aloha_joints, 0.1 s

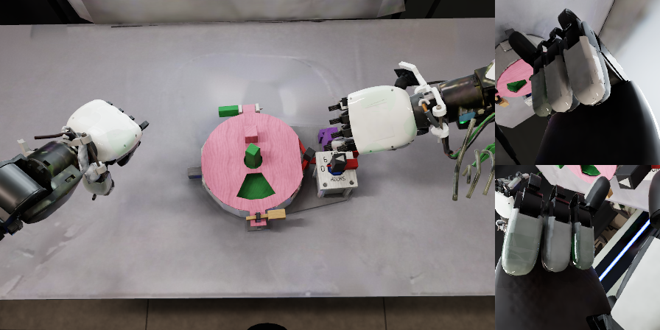R joints -17 -63 96 -97 82 -13, 437 -160 153, -18 16 -97, 5 -98 -17, 37, tips 32 101 74, 36 42 79, 25 72 2, 41 69 -11, 56 66 -23. L joints 17 -33 44 14 19 54, 385 244 153, -26 -25 -93, 90 -40 -15, 27, tips 29 -100 74, 32 -51 80, 11 -76 7, 25 -76 -5, 41 -76 -18. Camera 149 -4 856, 33 4 -94, 1 -100 -3
[0.297, -0.579, 0.772, 0.253, 0.340, 0.944, 0.29, 0.029, -0.100, 0.074, 0.032, -0.051, 0.080, 0.011, -0.076, 0.007, 0.025, -0.076, -0.005, 0.041, -0.076, -0.018, -0.292, -1.103, 1.679, -1.684, 1.435, -0.225, 0.39, 0.032, 0.101, 0.074, 0.036, 0.042, 0.079, 0.025, 0.072, 0.002, 0.041, 0.069, -0.011, 0.056, 0.066, -0.023]

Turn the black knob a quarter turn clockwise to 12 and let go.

[0.324, -0.554, 0.777, 0.215, 0.304, 0.973, 0.36, 0.029, -0.100, 0.073, 0.031, -0.052, 0.079, 0.011, -0.076, 0.007, 0.025, -0.076, -0.005, 0.041, -0.076, -0.018, -0.292, -1.103, 1.679, -1.684, 1.435, -0.225, 0.46, 0.032, 0.101, 0.074, 0.037, 0.042, 0.079, 0.025, 0.072, 0.002, 0.041, 0.069, -0.011, 0.056, 0.066, -0.023]
